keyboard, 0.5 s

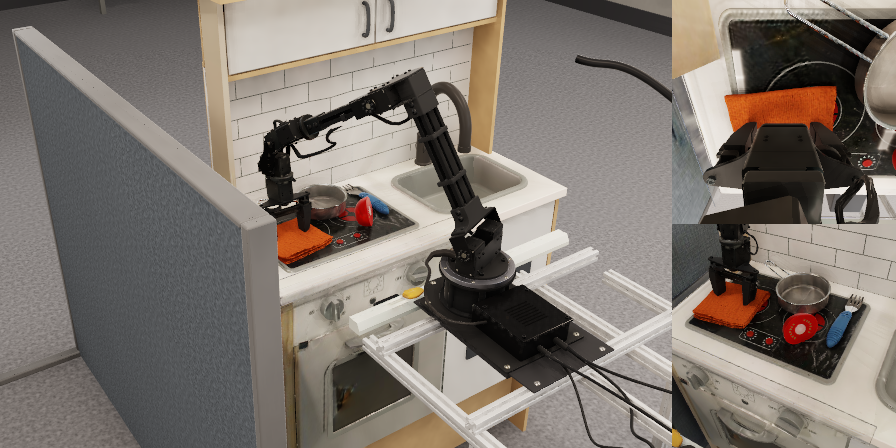R -87 729 1255, 8 99 -14, 83 2 56, 56. Camera 755, 0 50 87, 100 1 0

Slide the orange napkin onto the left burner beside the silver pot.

> a12 r1 w11
